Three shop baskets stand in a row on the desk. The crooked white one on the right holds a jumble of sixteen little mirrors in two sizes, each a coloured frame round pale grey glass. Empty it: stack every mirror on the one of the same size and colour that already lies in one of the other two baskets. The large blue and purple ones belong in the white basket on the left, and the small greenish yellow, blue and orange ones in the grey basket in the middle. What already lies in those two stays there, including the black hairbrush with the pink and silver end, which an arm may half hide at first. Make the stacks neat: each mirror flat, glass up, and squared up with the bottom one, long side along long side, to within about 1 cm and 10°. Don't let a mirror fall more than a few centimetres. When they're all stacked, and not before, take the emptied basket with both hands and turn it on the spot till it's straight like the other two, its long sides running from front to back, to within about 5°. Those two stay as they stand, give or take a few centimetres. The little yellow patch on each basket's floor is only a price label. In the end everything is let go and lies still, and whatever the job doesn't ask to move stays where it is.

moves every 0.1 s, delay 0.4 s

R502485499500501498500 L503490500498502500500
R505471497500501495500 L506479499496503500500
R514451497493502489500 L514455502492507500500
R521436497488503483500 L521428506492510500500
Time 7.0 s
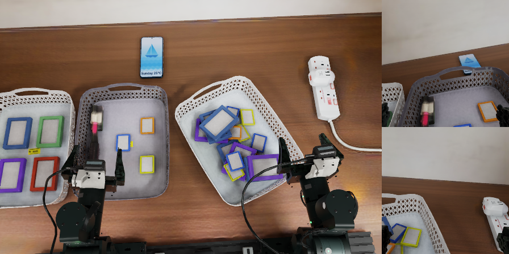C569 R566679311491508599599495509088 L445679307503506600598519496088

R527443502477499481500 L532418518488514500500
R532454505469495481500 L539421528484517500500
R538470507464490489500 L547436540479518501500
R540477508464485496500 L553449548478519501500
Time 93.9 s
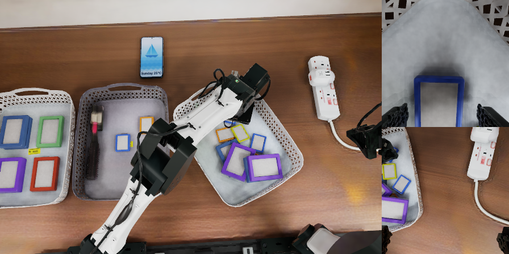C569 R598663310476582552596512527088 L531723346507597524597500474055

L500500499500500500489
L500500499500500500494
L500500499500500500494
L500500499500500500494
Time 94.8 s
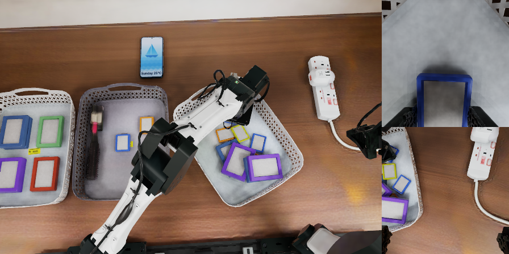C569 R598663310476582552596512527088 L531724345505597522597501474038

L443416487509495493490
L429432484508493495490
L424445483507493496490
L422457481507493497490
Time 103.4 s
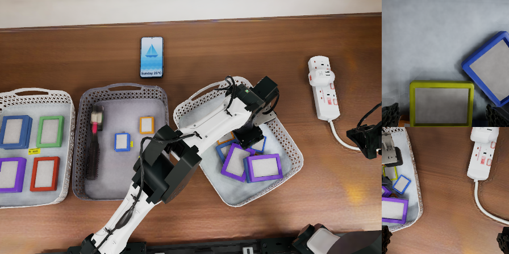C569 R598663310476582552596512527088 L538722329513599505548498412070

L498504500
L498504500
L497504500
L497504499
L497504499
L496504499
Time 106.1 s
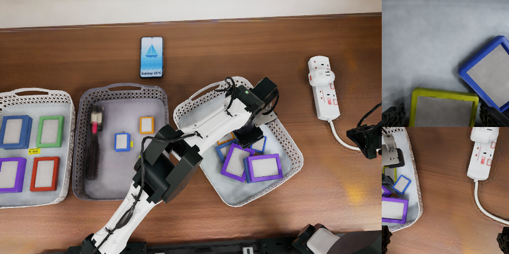C569 R598663310476582552596512527088 L539724329515599504548496412059

L500480502503500499490
L501460504505500496490
L491443502506501495490
L485428501508502492490
L468416498510505490490
L453415495511508489490
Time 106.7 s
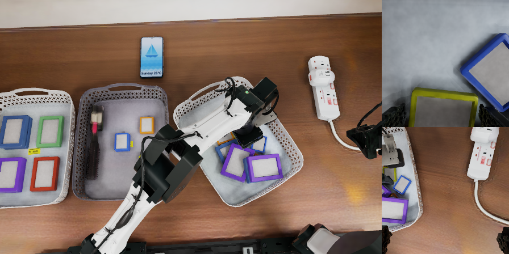C569 R598663310476582552596512527088 L538724328514599504548496412058

L440429491511512489490
L437443488510516488490
L434455483510520489490
L435460481510523488490
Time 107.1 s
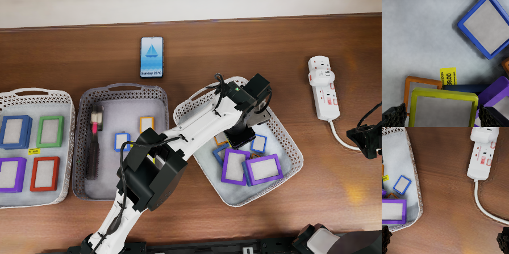C569 R598663310476582552596512527088 L529711324514599504545497411058

L435465481511524488490
L436468481512525488490
L438480480513524489490
L442490480514524490490
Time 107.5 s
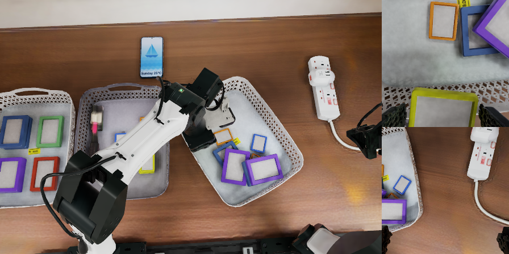C569 R598663310476582552596512527088 L503698319520598507535500406058

L456503484513521491490
L470512490513519492490
L489523496507515493490
L501529498502512495490
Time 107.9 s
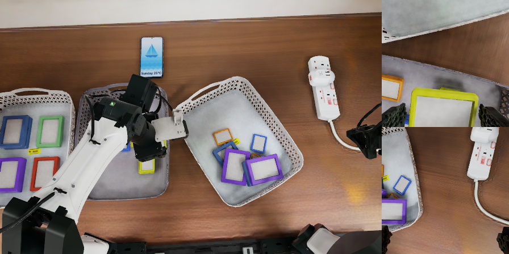C569 R598663310476582552596512527088 L477695312528596509520503402058

L508523502499508496490
L508517502497504497490
L508503505501502496490
L507496507503501496490
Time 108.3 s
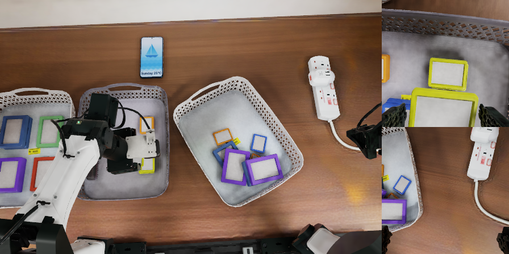C569 R598663310476582552596512527088 L465704307532594508506507400058

L507492506504501496490
L507492506504501496490
L507492506504501496490
L507491506504501496490
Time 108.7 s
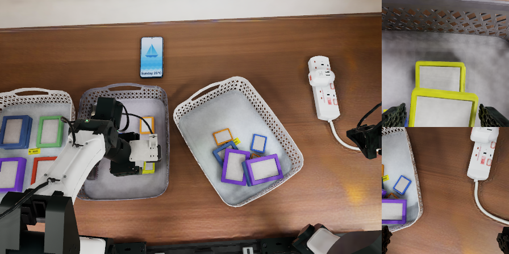C569 R598663310476582552596512527088 L465712306532595502502501400058

L506492505503501496490
L505492505503500497490
L504493505503500498490
L502494505503500499490
L501494504
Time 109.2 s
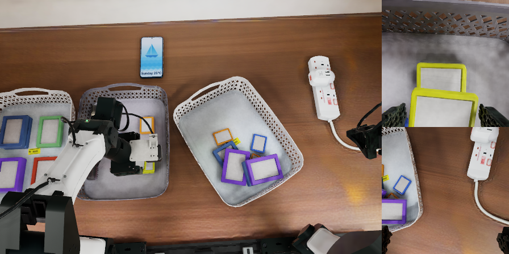C569 R598663310476582552596512527088 L466712306533594502502501400058

L501495504
L500496503
L500498503
L500498503
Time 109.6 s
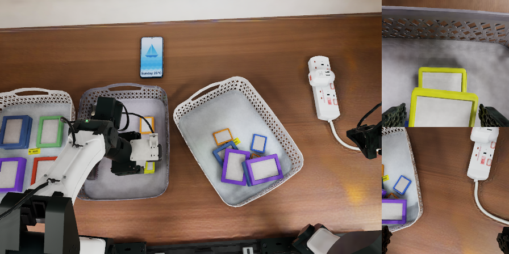C569 R598663310476582552596512527088 L466711307535593503502502400058

L500498503
L500498503
hold
hold
hold
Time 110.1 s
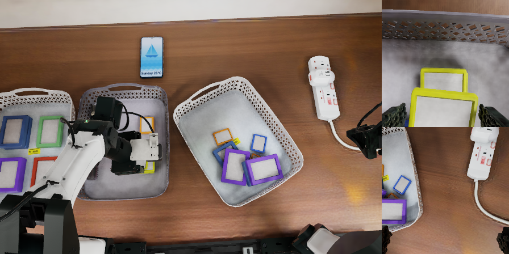C569 R598663310476582552596512527088 L467710307536593504502503400058

hold
L503508500496497500490
L507515501492494500490
L508521500489492501490
L506524497487490501490
L503521496488492501490
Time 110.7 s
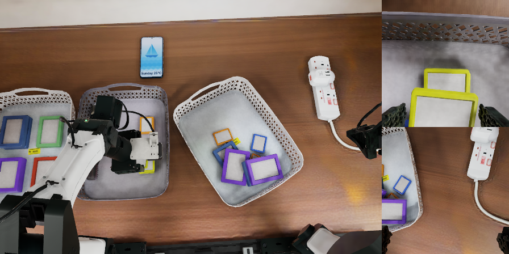C569 R598663310476582552596512527088 L467710308536593505502504400058

L502517498491493501490
L501513498493496501490
L500509497495497501490
L499507497496498501490
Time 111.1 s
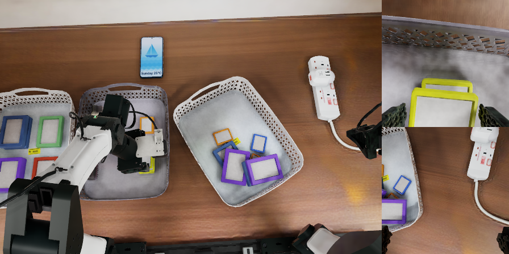C569 R598663310476582552596512527088 L469714308535594500508496400058

L499507497497499501490
L499507497497500501490
L499507497497500501490
L499506497
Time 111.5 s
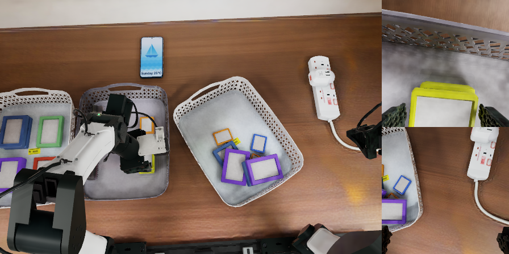C569 R598663310476582552596512527088 L470716309535594497512492401058

L499504498
L499502498
L499502499
L500486500504500499516
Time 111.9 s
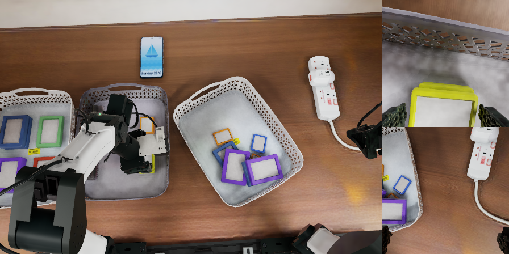C569 R598663310476582552596512527088 L470717308535594496513491401058

L500471502509500497516
L507456503508497498511
L515448504505495499500
L536458508498487502500
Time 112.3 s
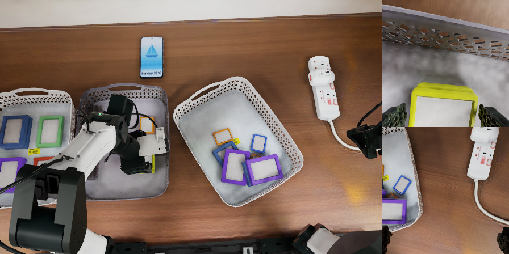C569 R598663310476582552596512527088 L470717308535594495513490401060

L551470510494480505500
L564484510493468507494
L568496511493459509494
L570503513495451509490
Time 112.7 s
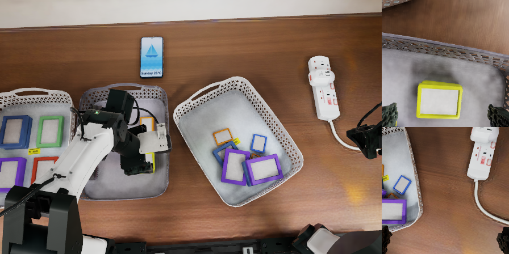C569 R598663310476582552596512527088 L474706308535594499514494401073

L570506516497446508493
L568510518499444507491
L567512519501444507494
L565514521504447505500
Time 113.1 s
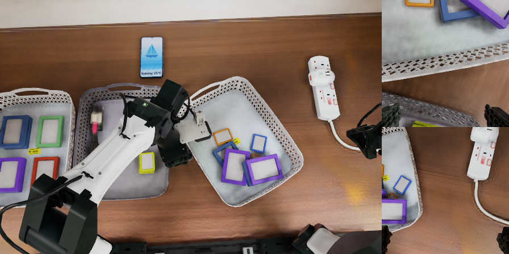C569 R598663310476582552596512527088 L498700311530596501534491407066

L561515520505451503500
L552515520506459502500
L545514519506465501500
L530515518505475501500
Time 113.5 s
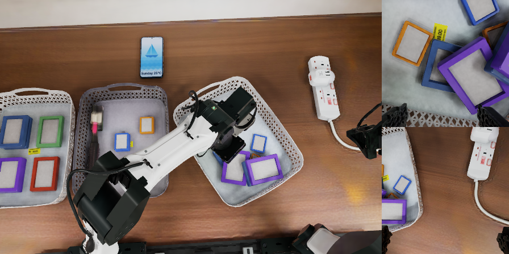C569 R598663310476582552596512527088 L526704314520597510573492432056

L519517515505483501500
L505517513503489503500
L499517510502493504500
L496511508502496503500
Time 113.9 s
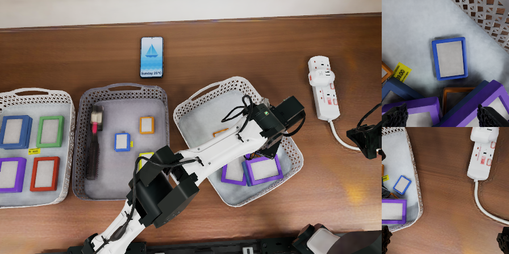C569 R598663310476582552596512527088 L547710317513597519592495461056

L495506506503498503500
L495502506503498503500
L495502506503499503500
L495502506503499502500
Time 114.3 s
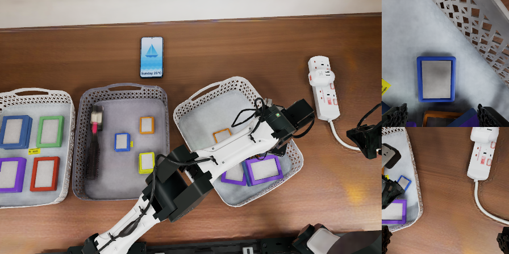C569 R598663310476582552596512527088 L551715319510597521596496471056

L495502506503499502500
L495502504502499502500
L495503503
L496502502
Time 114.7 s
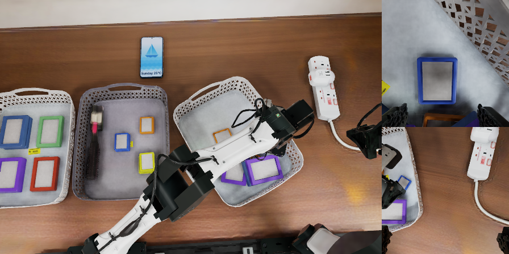C569 R598663310476582552596512527088 L551716320510597521596496472056

L497503501
L497503500
L498503499
L498503499
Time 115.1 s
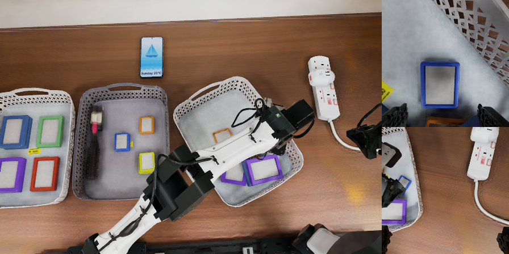C569 R598663310476582552596512527088 L551715321509597523596498472056

L498502499
L498503498
L499502498
L499502498
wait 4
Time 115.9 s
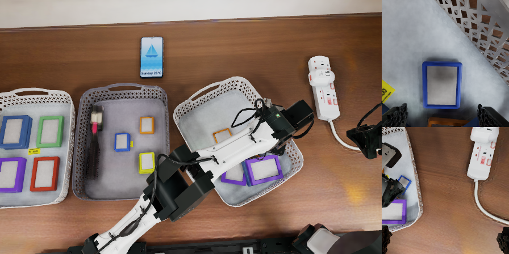C569 R598663310476582552596512527088 L550716321508597523596498472056

hold
L500507501500500501500
L500515502499500501500
L500520503499499502500
L501521503
L502515503
L503508504
L502503503
L501502503
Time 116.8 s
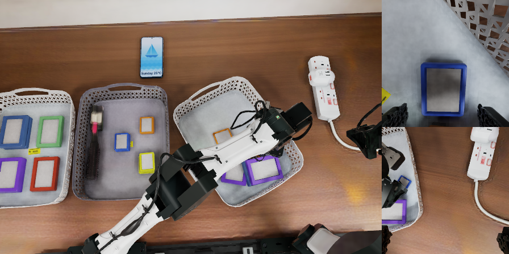C569 R598663310476582552596512527088 L550721320506597522596500472056

L501501502
L501501502
L500501502
L501501502
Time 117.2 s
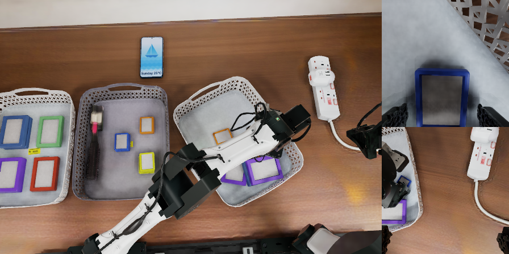C569 R598663310476582552596512527088 L550724321506597522596500472056

L500501502
hold
hold
hold
hold
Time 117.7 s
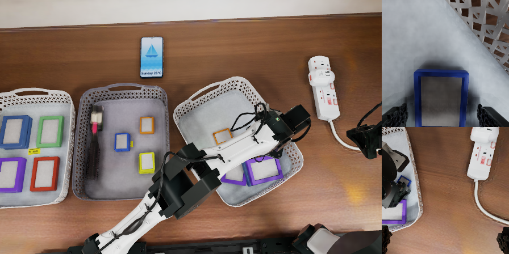C569 R598663310476582552596512527088 L551724321506597522596500472056

L500499501500500500475
L500499501500500500475
L500499501500500500488
L500499501500500500494
L500499501500500500494
L500499501500500500494
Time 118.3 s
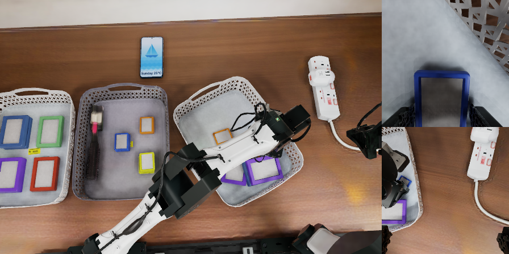C569 R598663310476582552596512527088 L551724321506597522596500472040

L501478501502500497462
L502456501503500495490
L491438499504499494490
L483419500506499492490
L462412501507497491490
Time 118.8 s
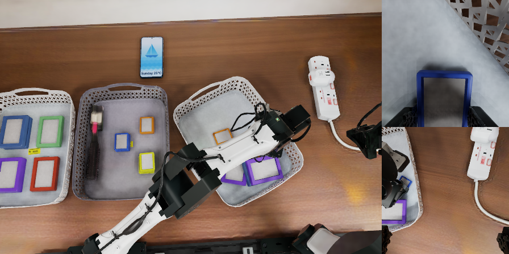C569 R598663310476582552596512527088 L551724321506597522596500473038

L441418499507496492490
L424439499505495495490
L419456499505495497490
L418468497504495498490
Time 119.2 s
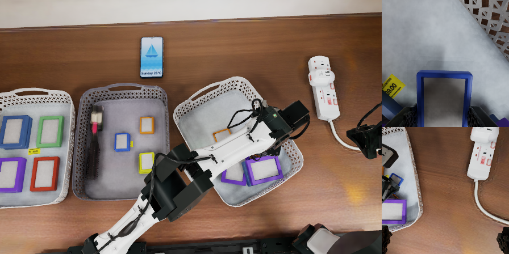C569 R598663310476582552596512527088 L546713320506597523597500474038

L418472496504495498490
L418474496505495498490
L418476497505495497490
L419480496505497498490
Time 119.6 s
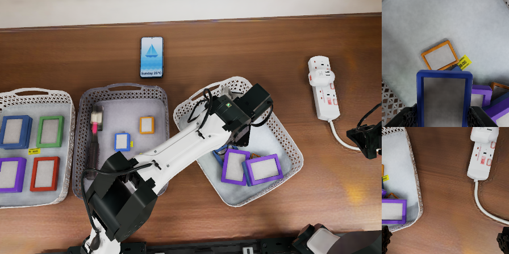C569 R598663310476582552596512527088 L520697321507596527599497484038

L420484496504498498490
L423493495504500498490
L426501496504501498490
L438513496504503499490
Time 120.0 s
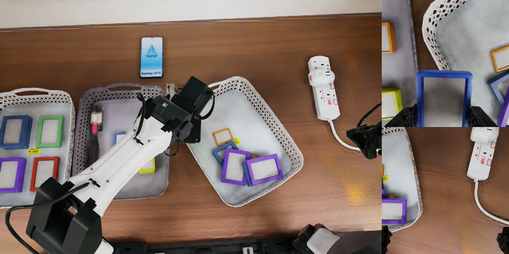C569 R598663310476582552596512527088 L490692321503595530600498497038

L450521498504505499490
L473534497499508499490
L488543497495508499490
L502539497493508498490
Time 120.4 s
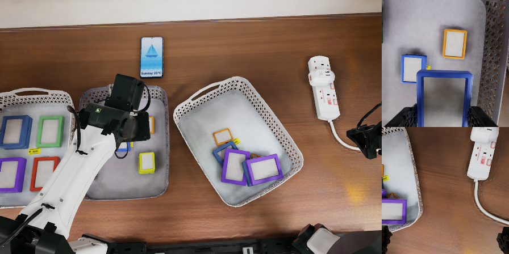C569 R598663310476582552596512527088 L460692322498594533600499509038

L505532495492506498490
L507514497497505497490
L506504498500504497490
L506500497501504497490
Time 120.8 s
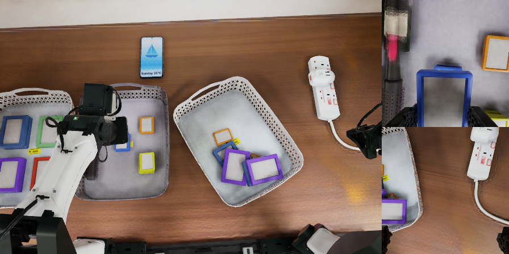C569 R598663310476582552596512527088 L447703324496595532600501508038

L506500497501503497490
L506500497501503497490
L506499497500503497490
L505498497501503497490
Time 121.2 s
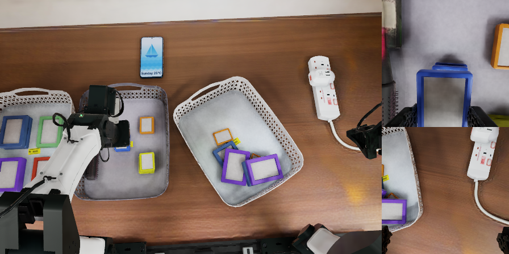C569 R598663310476582552596512527088 L447709323496596528600502506038

L504497499501502498490
L502497499
L501495501
L501496501
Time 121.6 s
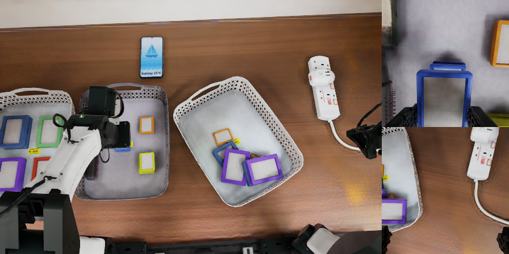C569 R598663310476582552596512527088 L448710323498596527600501505038

L500497501
hold
hold
hold
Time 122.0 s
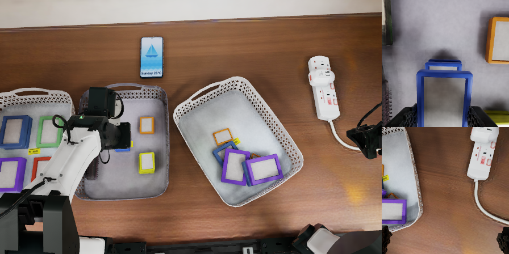C569 R598663310476582552596512527088 L449710322500596527600499503038

L500508500497499500504
L501517500495499500500
L501523500493499500500
L501528500492499500500
L501523501493499500500
L501518502495499500500
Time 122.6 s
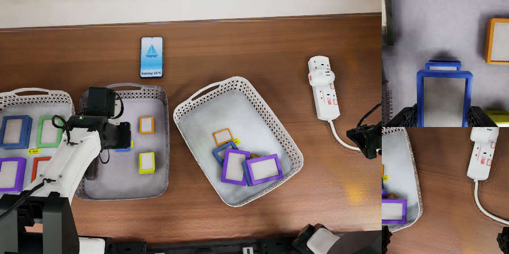C569 R598663310476582552596512527088 L449710322500596528600499503038

L501512503497499500500
L501508503
L501506503
L501506503
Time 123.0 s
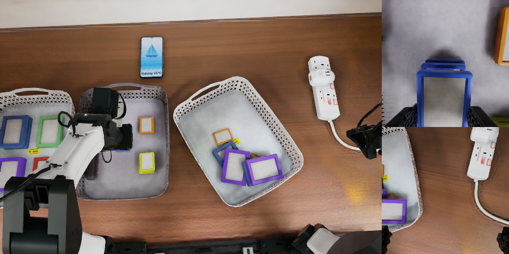C569 R598663310476582552596512527088 L449716322500598521600500503038

L501506503
L501506503
L501504503
L501501504
L501482505505500500518
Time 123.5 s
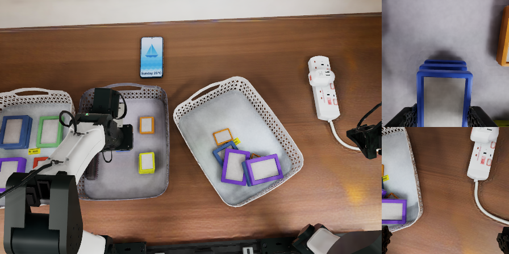C569 R598663310476582552596512527088 L449717322500598520600500503038

L501464506509500499518
L513452506508499499510
L525445508506498498500
L549458508499496498500
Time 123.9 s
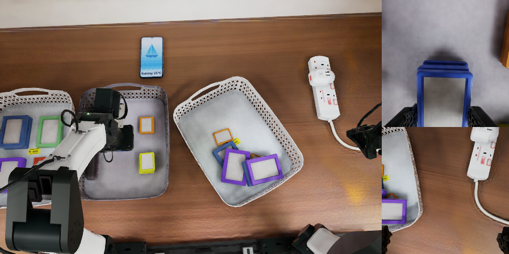C569 R598663310476582552596512527088 L449718322500598519600500504041

L566471506493493498500
L579482507493489498506
L581490506494485498506
L581493505495482498510
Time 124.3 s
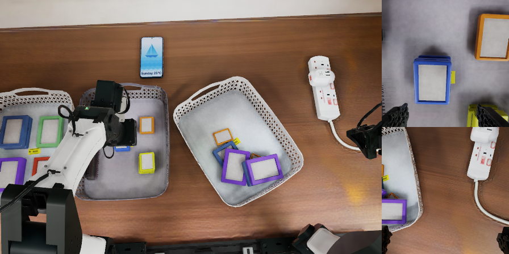C569 R598663310476582552596512527088 L454707323501598521600498504055

L581494505495481499507
L581501505496481499510
L581507505496482498507
L569517504497484497500
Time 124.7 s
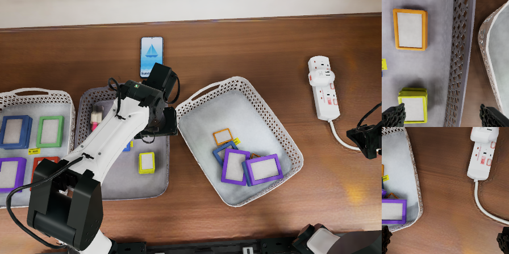C569 R598663310476582552596512527088 L482700324503599512600496508062

L559524503498487497500
L536531501498490499500
L523535500498493499500
L509530499497495501500
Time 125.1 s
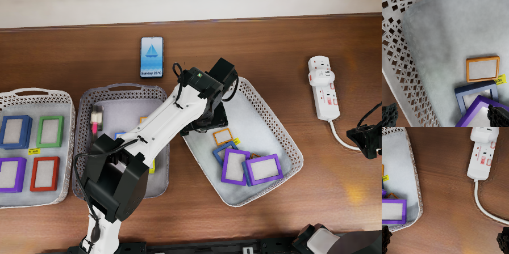C569 R598663310476582552596512527088 L510701327503600507598495521073

L502525497496497503500
L500517495497499503500
L500509497
L501503498
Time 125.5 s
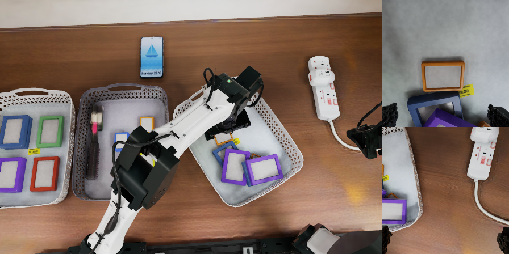C569 R598663310476582552596512527088 L523711328505600506595493530073

L501502497
L501502497
L501502497
L501502497
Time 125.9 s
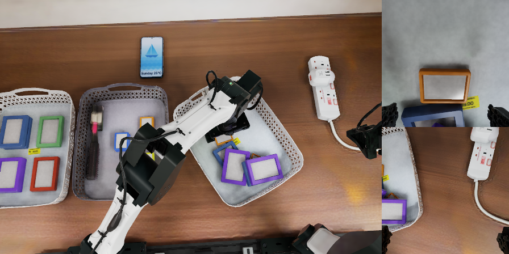C569 R598663310476582552596512527088 L523716328503600504595496532073

L500502497
L500502498
L499502499
L499502499
L499501499
L499501499
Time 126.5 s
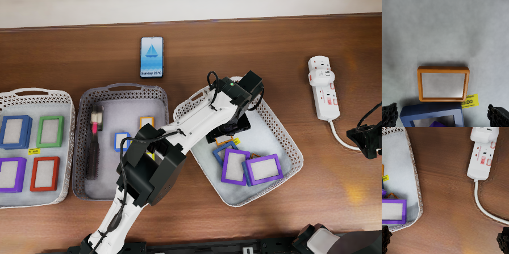C569 R598663310476582552596512527088 L524716328503600504595496532073

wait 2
L499501499
hold
L500509499499500501500
L501517498498500502500
L501521499498500502500
L501519499498500502500
L500513500
L500509501
L501505501
L499504499
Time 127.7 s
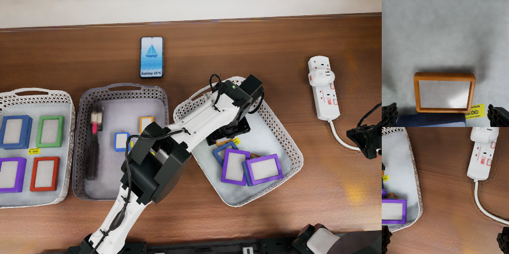C569 R598663310476582552596512527088 L524721327501600502595499532073

L498503499
L498503499
L498503498
L498503499
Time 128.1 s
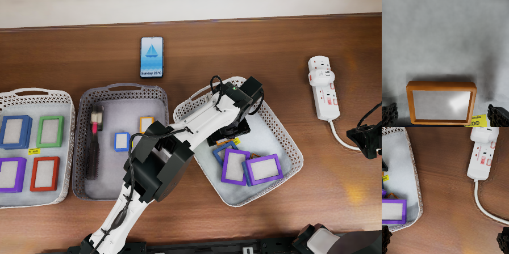C569 R598663310476582552596512527088 L524724328501600502595499532073

L499502499
hold
L499501500499500500476
L499501500499500500476
L500500500499500500489
